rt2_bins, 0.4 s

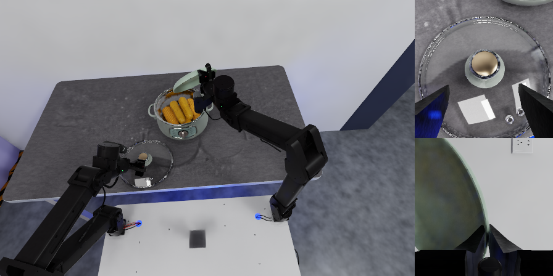R 449 -47 327, 91 41 -1, 0 2 100, 4. L 215 237 112, 60 -20 -77, -31 -95 1, 72. Camera -199 -40 860, 55 -2 -83, -7 -100 -3

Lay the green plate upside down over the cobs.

0 125 175 125 128 128 128 255 128 128 128 128 127 128 44
